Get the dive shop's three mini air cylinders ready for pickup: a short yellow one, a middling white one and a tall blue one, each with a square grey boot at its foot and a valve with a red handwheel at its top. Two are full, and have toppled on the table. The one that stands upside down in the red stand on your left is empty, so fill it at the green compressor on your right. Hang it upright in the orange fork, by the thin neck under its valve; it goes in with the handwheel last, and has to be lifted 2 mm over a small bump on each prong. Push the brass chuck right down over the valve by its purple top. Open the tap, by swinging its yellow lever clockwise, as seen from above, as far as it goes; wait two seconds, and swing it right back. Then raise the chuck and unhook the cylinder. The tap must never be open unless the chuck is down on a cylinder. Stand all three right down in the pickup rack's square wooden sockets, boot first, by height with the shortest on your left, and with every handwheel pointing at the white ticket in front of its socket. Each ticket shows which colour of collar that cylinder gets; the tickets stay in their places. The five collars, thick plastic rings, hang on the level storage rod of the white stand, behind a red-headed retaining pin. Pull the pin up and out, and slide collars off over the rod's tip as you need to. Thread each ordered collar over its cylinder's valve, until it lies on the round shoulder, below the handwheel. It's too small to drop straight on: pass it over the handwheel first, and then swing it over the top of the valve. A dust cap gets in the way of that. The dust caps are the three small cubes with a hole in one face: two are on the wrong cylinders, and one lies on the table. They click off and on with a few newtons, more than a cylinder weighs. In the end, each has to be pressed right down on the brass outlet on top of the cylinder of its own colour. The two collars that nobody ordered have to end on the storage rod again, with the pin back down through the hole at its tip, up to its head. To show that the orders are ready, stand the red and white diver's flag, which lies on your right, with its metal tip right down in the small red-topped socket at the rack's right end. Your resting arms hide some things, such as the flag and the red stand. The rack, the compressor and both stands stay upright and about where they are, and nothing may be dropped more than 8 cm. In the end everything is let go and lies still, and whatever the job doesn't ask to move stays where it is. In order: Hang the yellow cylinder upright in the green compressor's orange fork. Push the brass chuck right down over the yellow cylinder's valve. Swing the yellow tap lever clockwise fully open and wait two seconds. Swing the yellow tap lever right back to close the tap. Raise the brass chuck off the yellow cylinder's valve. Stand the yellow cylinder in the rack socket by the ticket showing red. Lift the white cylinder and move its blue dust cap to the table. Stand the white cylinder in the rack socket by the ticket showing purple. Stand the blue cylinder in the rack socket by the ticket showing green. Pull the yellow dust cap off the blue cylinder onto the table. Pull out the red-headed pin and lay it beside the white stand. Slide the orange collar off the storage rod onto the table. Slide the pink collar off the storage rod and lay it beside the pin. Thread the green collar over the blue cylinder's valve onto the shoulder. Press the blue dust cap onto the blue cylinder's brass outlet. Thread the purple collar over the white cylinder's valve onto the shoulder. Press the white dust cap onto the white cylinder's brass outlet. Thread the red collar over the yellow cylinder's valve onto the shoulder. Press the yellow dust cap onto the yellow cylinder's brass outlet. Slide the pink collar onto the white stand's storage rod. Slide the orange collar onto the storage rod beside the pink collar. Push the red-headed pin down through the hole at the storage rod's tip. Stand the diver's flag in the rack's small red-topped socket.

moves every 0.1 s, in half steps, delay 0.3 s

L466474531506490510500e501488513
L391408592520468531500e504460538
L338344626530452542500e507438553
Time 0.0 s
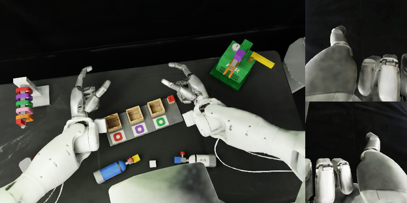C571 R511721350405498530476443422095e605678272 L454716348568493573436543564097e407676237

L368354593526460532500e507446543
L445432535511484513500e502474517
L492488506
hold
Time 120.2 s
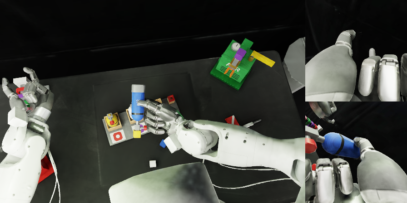C571 R487706322413456521537412470039e605683269 L397692338447459574566534567055e404690207

R508500530451524534490e484536480
R512508529449524536490e482536478
R516516528447524537490e483538474
R519524525447524537490e484538472
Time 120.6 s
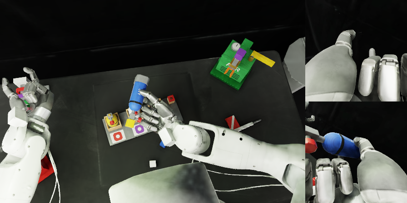C571 R488704329431449551556417492039e602690265 L397692338447459574566534567055e404690207

R522532521445522537490e485536468
R523538515445522537490e485534466
R524542510445522537490e485532466
R523544505447520535490e486530464
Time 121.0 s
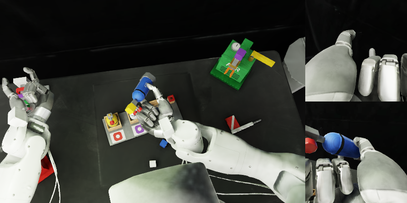C571 R493709335456461581577437511039e598698259 L397692338447459574566534567055e404690207

R520544500449518534490e486528464
R520544494452518532490e487526466
R518542492457516529490e489522467
R515538489461514528490e491520469
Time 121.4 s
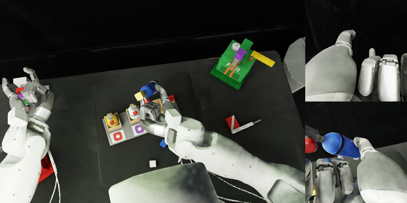C571 R498719336477488597592466518039e595705252 L397692338447459574566534567055e404690207

R513534489464512525490e492516472
R513530489469510520490e493514476
R508522490478508516490e494510480
R504514491485506513490e495506485
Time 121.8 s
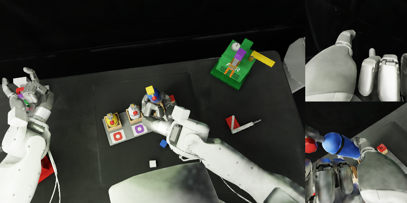C571 R502728335488515598599491513039e593709245 L397692338447459574566534567055e404690207

R503508495490504508490e498504491
Re498502498
hold
hold
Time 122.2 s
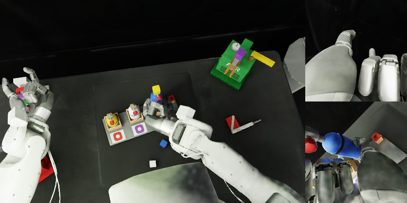C571 R504731333491527596600501509039e592711242 L397692338447459574566534567055e404690207

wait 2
R498508500
R498516500500498498490
R500516500
R500514500
R500514500
